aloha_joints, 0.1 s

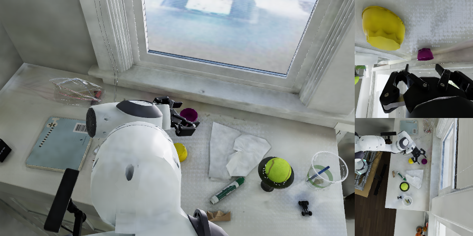R joints 11 10 19 -123 -86 130 124, 628 203 59, 74 -40 -54, 48 87 2, 88. Camera 124 8 761, 54 25 -80, 44 -90 1
[0.198, 0.174, 0.337, -2.143, -1.509, 2.269, 2.164, 1.00]

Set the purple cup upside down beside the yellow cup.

[0.210, 0.217, 0.346, -2.088, -1.482, 2.234, 2.127, 1.00]
